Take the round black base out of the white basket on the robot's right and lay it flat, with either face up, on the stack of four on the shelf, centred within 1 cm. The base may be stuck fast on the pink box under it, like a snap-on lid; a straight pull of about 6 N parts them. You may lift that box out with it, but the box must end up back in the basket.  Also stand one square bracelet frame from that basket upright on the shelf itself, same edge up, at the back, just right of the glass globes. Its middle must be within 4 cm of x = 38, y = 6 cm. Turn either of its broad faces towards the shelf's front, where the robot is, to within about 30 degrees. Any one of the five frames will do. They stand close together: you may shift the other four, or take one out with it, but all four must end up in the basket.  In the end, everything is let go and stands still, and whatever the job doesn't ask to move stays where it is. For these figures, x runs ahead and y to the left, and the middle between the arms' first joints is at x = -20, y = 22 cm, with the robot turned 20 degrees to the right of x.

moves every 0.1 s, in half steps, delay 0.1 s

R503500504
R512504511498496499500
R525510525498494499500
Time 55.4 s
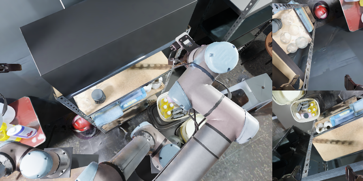C568 R550655349497587550400501492087 L370656340497587549400500494088

R543516543496488498500
R565524562494484499500
R584536581492478498500
R604552598492472498500
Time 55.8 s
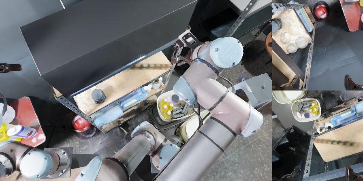C568 R555657353495587548401501488087 L370656340497587549400500494088

R622570612489468499500
R637592625489464499500
R651618634489460499500
R664644639490456502500
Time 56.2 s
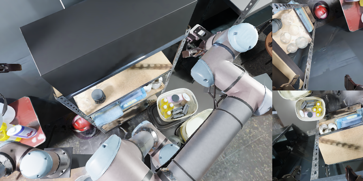C568 R568665366490589543403501475087 L370656340497587549400500494088

R629620607493466501500
R635642608495462502500
R641670609494460503500
R613640585496468503500
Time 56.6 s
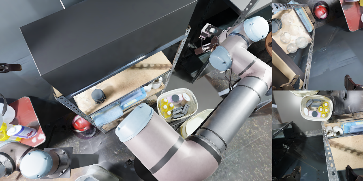C568 R586681380483591538408499460087 L370656340497587549400500494088

R625676589495464504500
R632712588497460505500
R606676570498468504500
R613716569499462506500
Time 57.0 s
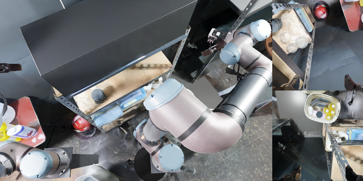C568 R603705393475591532417496445087 L370656340497587549400500494088

R613754565501458507500
R589710550501466507500
R590750543502462508500
R564686529503472506500
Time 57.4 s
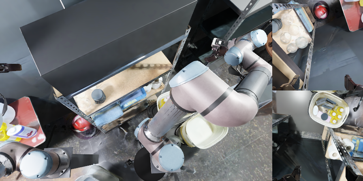C568 R613728399469591528425494434087 L370656340497587549400500494088

R565732523504468509500
R562774515506462510500
R547730509504470509500
R542768497506466510500
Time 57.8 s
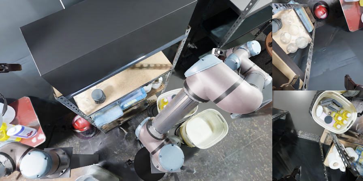C568 R622759402461589524437493423087 L370656340497587549400500494088

R526700493505474507500
R520738483506470510500
R508772472510468512500
R502726474508474511500
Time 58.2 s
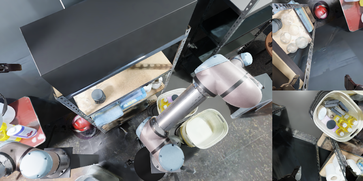C568 R625783402456587521445492417087 L370656340497587549400500494088

R491754461510472512500
R477766449511470513500
R478712457509476509500
R465726447510474510500
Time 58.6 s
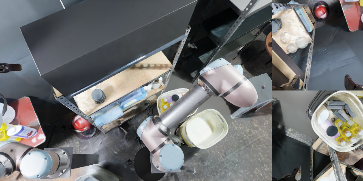C568 R625814397449584519456493410087 L370656340497587549400500494088

R453730439510474510500
R442738431512474511500
R450686444510480510500
R447676442510482510500
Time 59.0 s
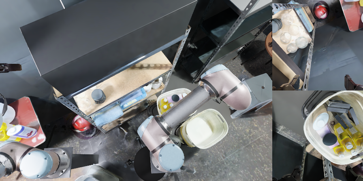C568 R620841391443581516466495406087 L370656340497587549400500494088

R446658444509484509500
R445646446510484507500
R449626450508486506500
R459596462506490506500
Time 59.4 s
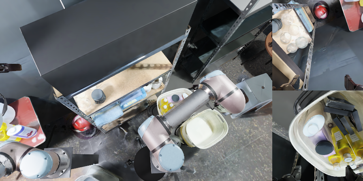C568 R614860384439578515473498404087 L370656340497587549400500494088

R473564474505494503500
R485538485
R492520494
R497510496
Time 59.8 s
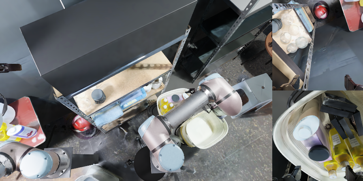C568 R610869380438577515477500403087 L370656340497587549400500494088

R498504499
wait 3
R492510502
R486520504
R482530509
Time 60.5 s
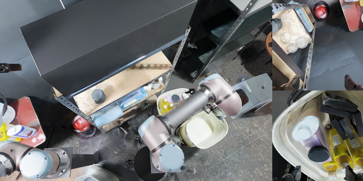C568 R609871380438577515477500403087 L370656340497587549400500494088

R478534511
R476538512
R475540514
R473540513
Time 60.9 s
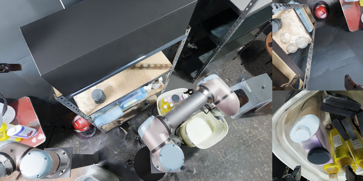C568 R606875381438577515477500403087 L370656340497587549400500494088

R475538514500502500500
R473538513
R473538513
R473536513
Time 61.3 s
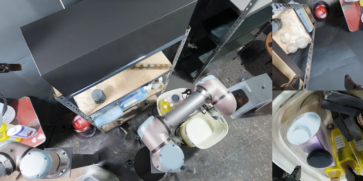C568 R603880382438577516476500403087 L370656340497587549400500494088

R474536511
R476534510
R478532511
R479528509
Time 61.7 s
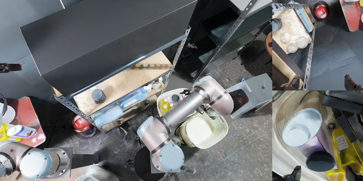C568 R601883383438577516476500403087 L370656340497587549400500494088

R482526509
R482522509
R485520508
R486518506
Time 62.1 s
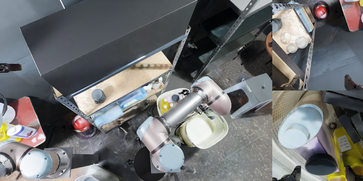C568 R598887384438577516476500403087 L370656340497587549400500494088

R488516505498502499500
R490514506
R490512506
R490510506
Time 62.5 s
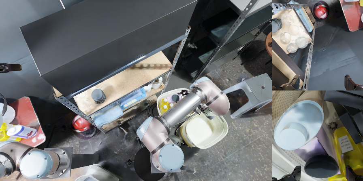C568 R597889385438577516475500403087 L370656340497587549400500494088

R491510504
R491508504
R494508503
R494506503
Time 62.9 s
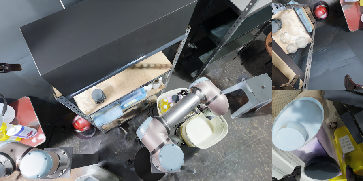C568 R596890385438577516475500403087 L370656340497587549400500494088

R494506503
R494506503
R494506503
R494506503
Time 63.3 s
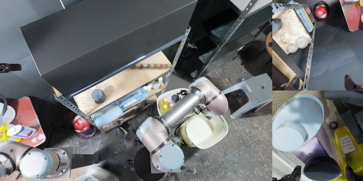C568 R595891385438577516475500403087 L370656340497587549400500494088

R494506503
R494506503
R495506504
R495506504
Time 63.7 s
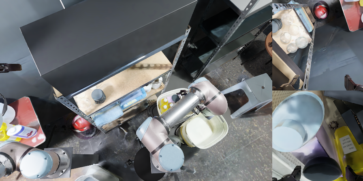C568 R594892385438577516475500403087 L370656340497587549400500494088

R496504503
R496504503
R496504503
R496502503500500500460
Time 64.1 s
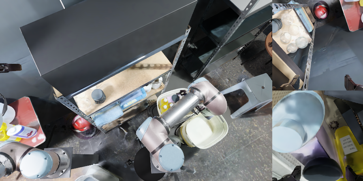C568 R594893386438577516475500403087 L370656340497587549400500494088

R496502503500500500460
R498500504500500500460
hold
R499500502500500500460
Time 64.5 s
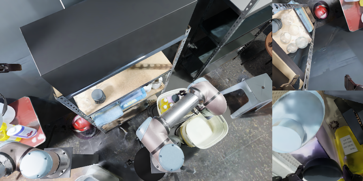C568 R594893386438577516475500403075 L370656340497587549400500494088

R499500502500500500460
R500500500500500500460
R500500500500500500460
hold
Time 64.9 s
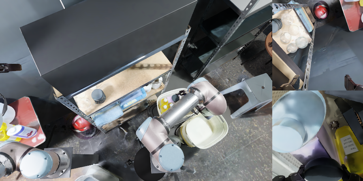C568 R594893386438577516475500403072 L370656340497587549400500494088

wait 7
R500488500
R500476500
R500464500
R504454502
R503448504
R504450502
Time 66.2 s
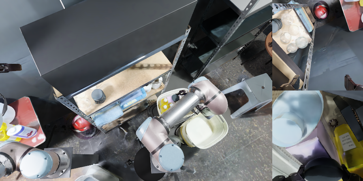C568 R593890386438577516475500403072 L370656340497587549400500494088

R504460502
R504472502
R504482502
R503490504
